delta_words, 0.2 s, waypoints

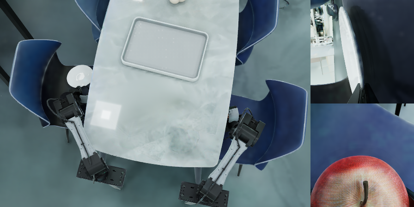R 392 1734 496, -18 71 68, 97 1 24, 79. L -433 1754 676, 2 46 89, 6 88 -46, 4. Camera 1499, 0 95 32, 100 0 0

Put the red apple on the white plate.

R right 2 up 25 near 5 cw 1 tipright 1 close 7 L left 2 up 31 near 9 tipnear 1 close 4
